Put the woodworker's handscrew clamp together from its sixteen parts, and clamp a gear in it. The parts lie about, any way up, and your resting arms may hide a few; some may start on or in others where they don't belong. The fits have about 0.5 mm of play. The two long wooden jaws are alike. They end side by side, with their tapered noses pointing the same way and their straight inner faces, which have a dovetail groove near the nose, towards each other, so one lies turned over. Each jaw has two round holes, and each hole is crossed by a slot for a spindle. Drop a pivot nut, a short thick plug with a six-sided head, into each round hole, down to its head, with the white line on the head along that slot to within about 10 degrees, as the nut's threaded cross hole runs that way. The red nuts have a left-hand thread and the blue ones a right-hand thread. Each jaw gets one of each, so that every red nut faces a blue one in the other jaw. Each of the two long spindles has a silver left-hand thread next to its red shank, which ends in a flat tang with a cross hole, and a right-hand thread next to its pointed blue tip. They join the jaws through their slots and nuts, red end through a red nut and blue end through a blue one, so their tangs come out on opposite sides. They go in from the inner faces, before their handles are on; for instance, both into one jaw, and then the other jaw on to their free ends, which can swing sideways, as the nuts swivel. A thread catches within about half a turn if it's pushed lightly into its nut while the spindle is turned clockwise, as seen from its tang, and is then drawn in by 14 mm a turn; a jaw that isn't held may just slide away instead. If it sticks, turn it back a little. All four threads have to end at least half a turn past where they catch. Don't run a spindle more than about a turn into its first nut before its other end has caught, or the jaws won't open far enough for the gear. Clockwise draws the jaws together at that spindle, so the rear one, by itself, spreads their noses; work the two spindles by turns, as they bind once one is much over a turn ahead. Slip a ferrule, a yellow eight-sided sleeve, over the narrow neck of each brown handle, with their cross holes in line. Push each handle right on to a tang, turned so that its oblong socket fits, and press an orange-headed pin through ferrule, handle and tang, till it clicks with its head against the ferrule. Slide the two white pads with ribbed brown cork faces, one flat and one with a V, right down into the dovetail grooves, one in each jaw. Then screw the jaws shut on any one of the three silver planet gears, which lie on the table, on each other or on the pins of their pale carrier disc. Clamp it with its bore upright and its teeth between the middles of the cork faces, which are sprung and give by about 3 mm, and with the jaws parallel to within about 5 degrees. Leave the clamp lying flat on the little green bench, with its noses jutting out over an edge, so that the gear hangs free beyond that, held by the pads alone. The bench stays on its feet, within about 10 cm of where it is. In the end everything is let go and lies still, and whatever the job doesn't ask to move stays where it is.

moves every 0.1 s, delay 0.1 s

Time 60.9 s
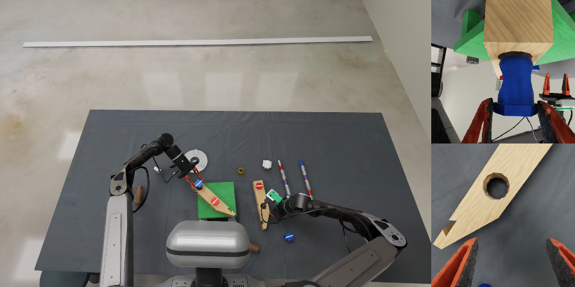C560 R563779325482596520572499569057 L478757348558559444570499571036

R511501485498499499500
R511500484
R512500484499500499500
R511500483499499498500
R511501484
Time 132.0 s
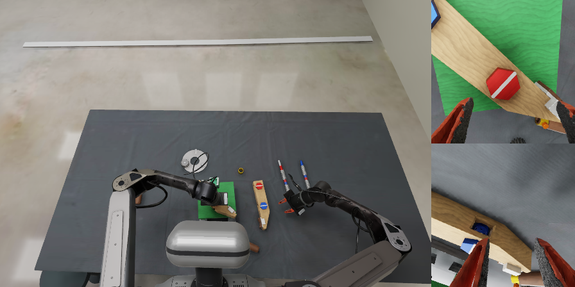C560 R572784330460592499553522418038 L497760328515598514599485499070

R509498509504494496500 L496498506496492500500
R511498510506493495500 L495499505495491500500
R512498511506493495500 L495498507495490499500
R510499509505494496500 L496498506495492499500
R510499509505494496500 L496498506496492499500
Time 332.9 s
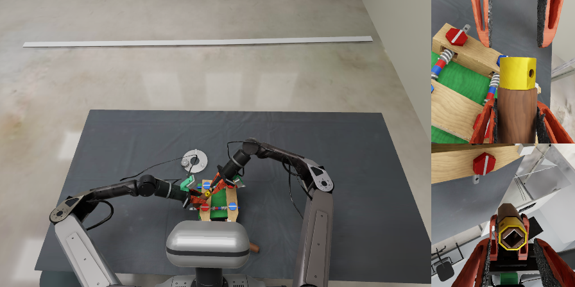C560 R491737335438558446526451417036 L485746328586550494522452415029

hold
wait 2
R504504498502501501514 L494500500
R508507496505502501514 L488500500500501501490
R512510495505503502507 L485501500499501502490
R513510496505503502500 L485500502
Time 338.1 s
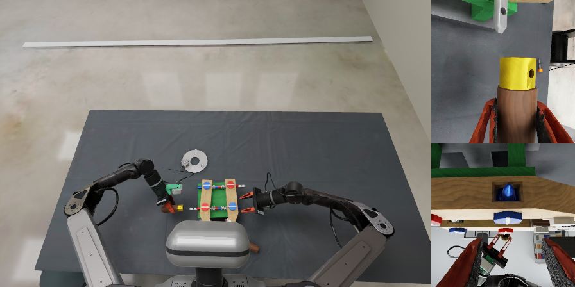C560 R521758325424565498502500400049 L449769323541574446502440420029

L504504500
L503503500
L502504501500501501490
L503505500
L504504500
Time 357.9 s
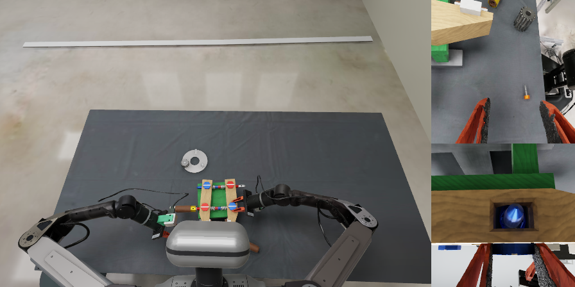C560 R512767326423564498502500400032 L455759296563574477494475403041

L497506488507497494500
L496508487504498496500
L496510488502499498500
L497511488502499498500
L498510488503499498500
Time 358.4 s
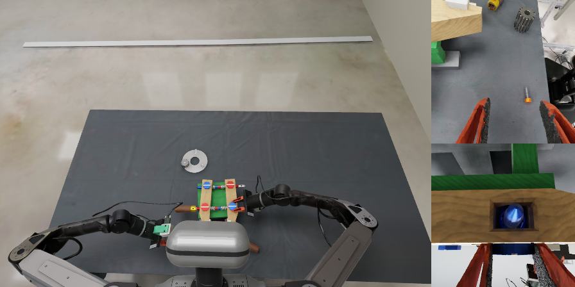C560 R512767326423564498502500400032 L454763291569570485495484401041

L498510488502499498500
L498508490502499498500
L498510492
L498512492501500499500
L498513493502500498500
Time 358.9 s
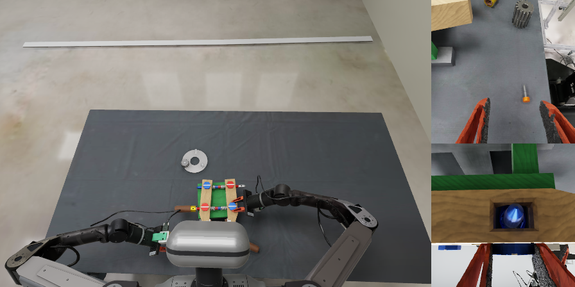C560 R512767326423564498502500400032 L453768286571569489495489401041

L498513493
L497514493501498499500
L497514494502499498500
L496515494
L496514495501498500500
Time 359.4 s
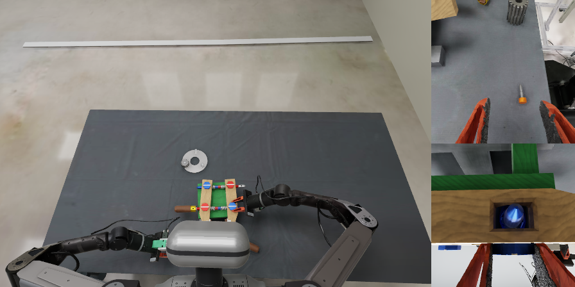C560 R512767326423564498502500400032 L453774282574567490494492400041

L497513495501498499500
L497514494501499499500
L497515494501499499500
L498514494501499499500
L498513494501499499500
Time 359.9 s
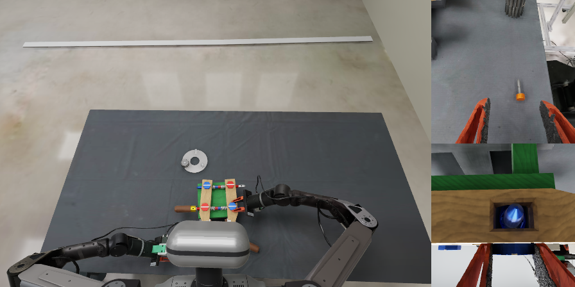C560 R512767326423564498502500400032 L452780279576565493495495400041

L498512495502499499500
L499511496
L498509496
L499508496501499499500
L499508497
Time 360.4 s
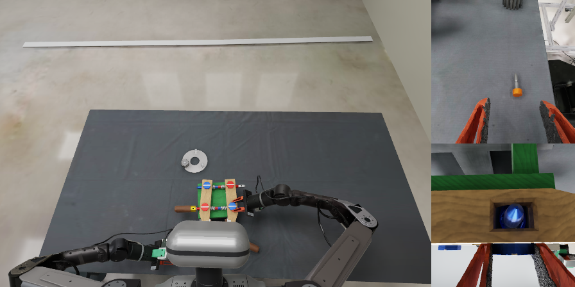C560 R512767326423564498502500400032 L452785277577564495496497400041

L498508497
L498507497
L499507497501500500500
L500506498
L500505498
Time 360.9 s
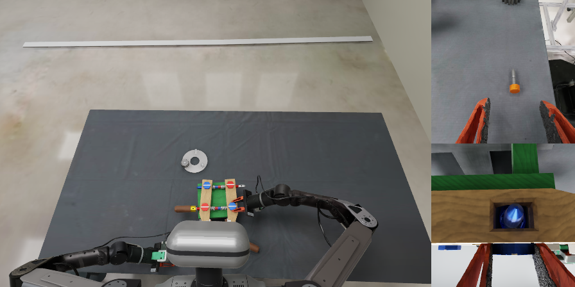C560 R512767326423564498502500400032 L451788275577564496497498400041

L500505498500499499500
L500505498
L499505498
L500504499501500499500
L500504499
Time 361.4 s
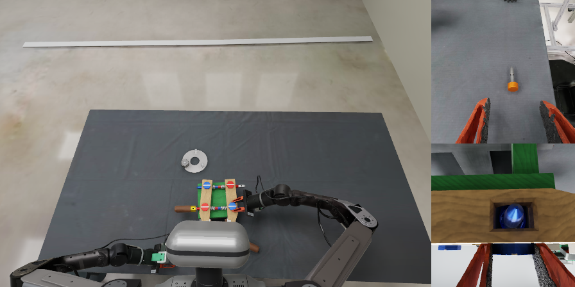C560 R512767326423564498502500400032 L451789275577563497497499400041

L500504498
L500503498
L500503498
L500504499
L500504499
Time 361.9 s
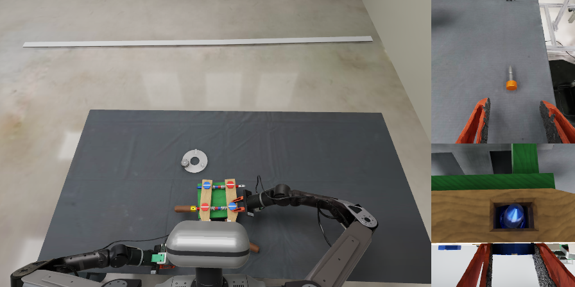C560 R512767326423564498502500400032 L451790274578563497497500400041

L501504499
L500504498
L500503498501500499500
L500503498
L500503499
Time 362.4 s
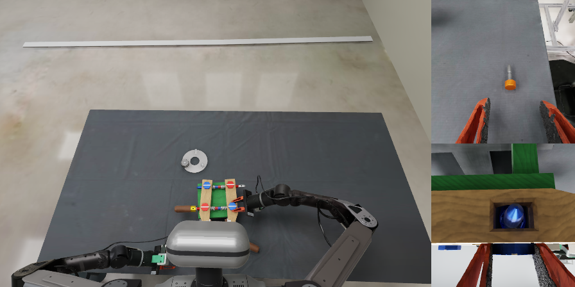C560 R512767326423564498502500400032 L451792274578562498497501400041

L499503500
hold
hold
hold
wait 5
L504505500500498500486
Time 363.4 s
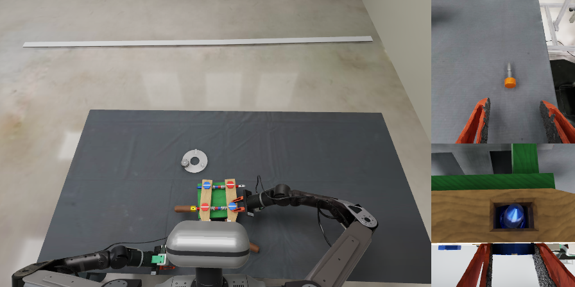C560 R512767326423564498502500400032 L450792274578562498497501400041

L507510501500497500486
L509512500500498500492
L507508500
L508507500
L510508500
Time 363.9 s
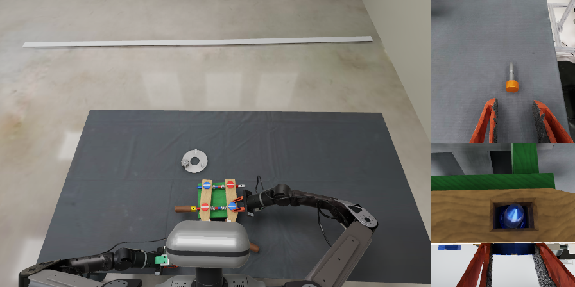C560 R512767326423564498502500400032 L453797274578562501500501400028

L512510500
L510507499
L508506500
L507506500
L504505500
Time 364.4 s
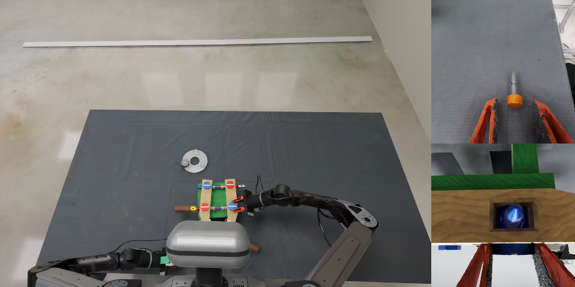C560 R512767326423564498502500400032 L458800274579562501501501400028

L502502499
L499502499500500500471
L498502499500500501471
L498502500500500501485
L498502499499500501488
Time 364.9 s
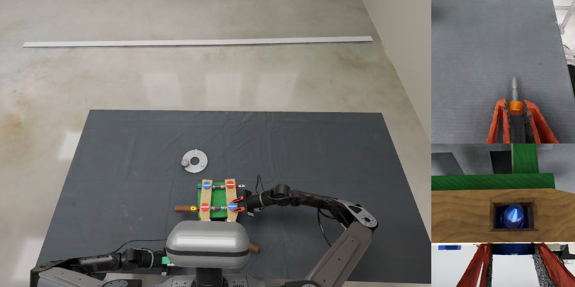C560 R512767326423564498502500400032 L459800274579561501501501400012

L498502499499500501488
L498502500500500501488
L498496500
L498490500
L500484501
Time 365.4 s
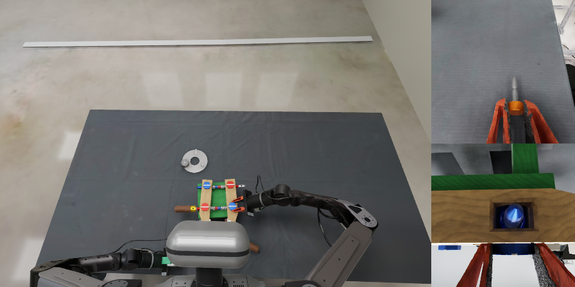C560 R512767326423564498503500400032 L459800273579562501501500400012

L499482503
L502483503
L502484503
L503481502
L503479502
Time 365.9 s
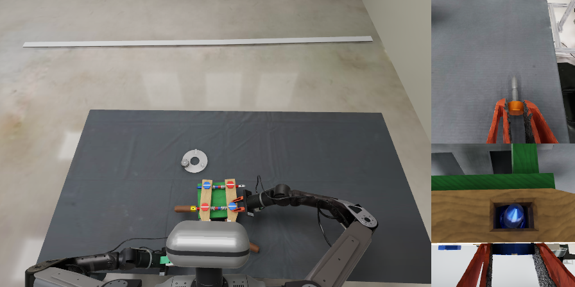C560 R512767326423564498503500400032 L458795273577563500501499400012

L502479502
L502479502501499499490
L502479502
L503481502
L502481502
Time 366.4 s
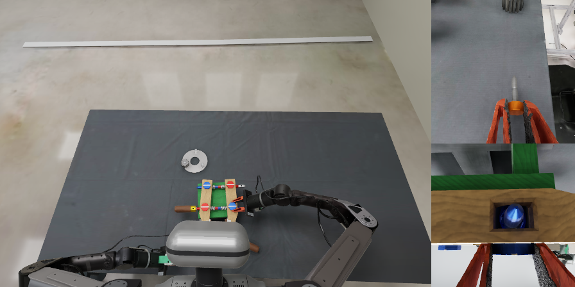C560 R512767326423564498503500400032 L458788274577564501501500400012

L503480501502500499490
L503479501
L503479501
L502479501
L502479500
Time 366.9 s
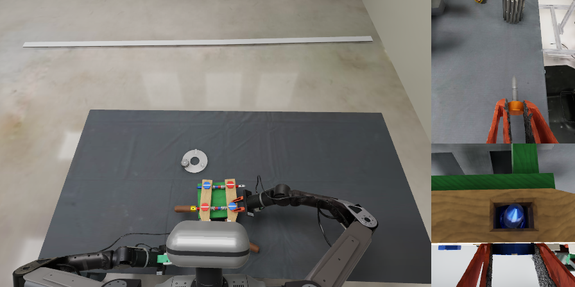C560 R512767326423564498503500400032 L458781274577564502501502400012

L503479500500499499490
L503482501
L504482502
L503481504501500499490
L504479504
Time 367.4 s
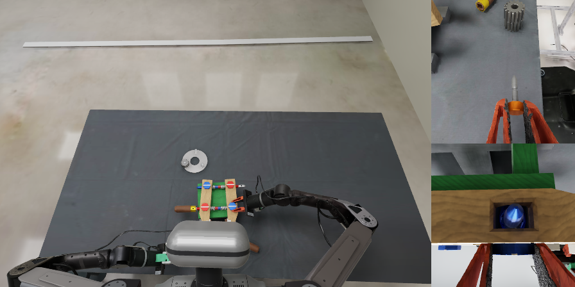C560 R512767326423564498503500400032 L458774274576565502502501400012

L504479504
L504480504501499499490
L504480504
L504480504
L503486502
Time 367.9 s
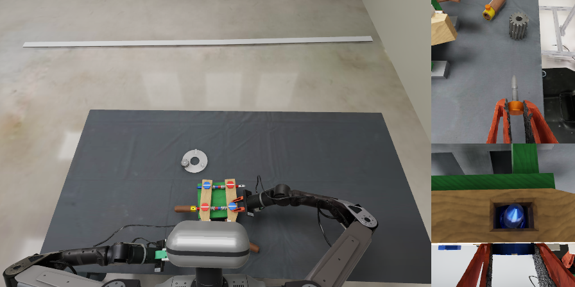C560 R512767326423564498503500400032 L459767277575566504503502400012

L504489506502499500490
L505489510503498502490
L508486512505499502490
L510486511504500502490
L510486511504500502490
